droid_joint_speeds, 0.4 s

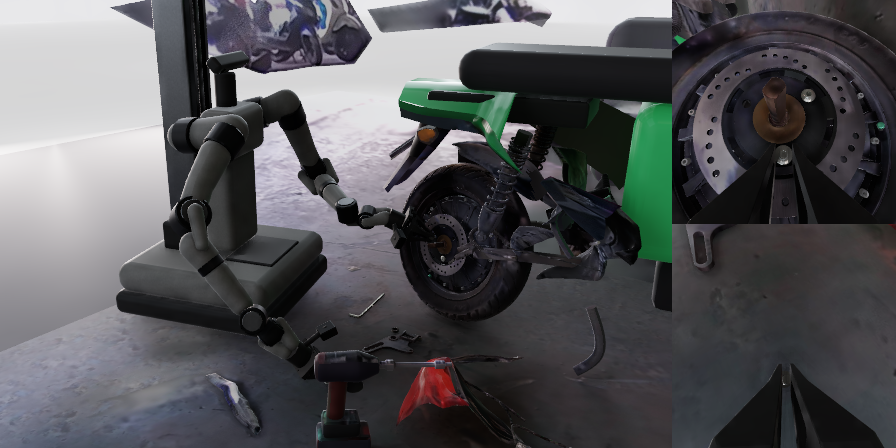R joints -9 56 -41 -71 32 -11 -27, 408 -312 32, 52 48 -71, 67 -74 -1, 7. L joints -14 30 -50 -108 -78 60 -33, 553 139 257, 88 22 -41, -44 9 -89, 15. Camera 927 -1647 956, -33 88 -34, 94 35 0

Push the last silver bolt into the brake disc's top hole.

[-0.32, 0.32, -0.27, -0.59, 0.32, 0.55, 0.03, 1.00, 0.00, 0.01, 0.03, 0.00, 0.02, -0.03, 0.01, 0.88]
